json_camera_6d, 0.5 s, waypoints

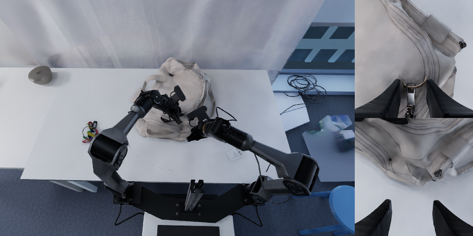R 95 51 836, -19 7 98, 85 -48 20, 43. L 14 -27 905, 53 23 82, 41 77 -48, 27. Camera 945, -1 -51 -86
{"right": {"position": [0.095, 0.051, 0.836], "rotation": [-0.481, -0.876, -0.033, 0.855, -0.477, 0.204], "gripper": 0.043}, "left": {"position": [0.014, -0.027, 0.905], "rotation": [0.742, -0.591, -0.317, 0.411, 0.775, -0.481], "gripper": 0.027}}

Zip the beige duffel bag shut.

{"right": {"position": [0.095, 0.052, 0.836], "rotation": [-0.481, -0.876, -0.032, 0.855, -0.477, 0.204], "gripper": 0.043}, "left": {"position": [0.014, -0.029, 0.901], "rotation": [0.738, -0.584, -0.338, 0.405, 0.784, -0.471], "gripper": 0.012}}
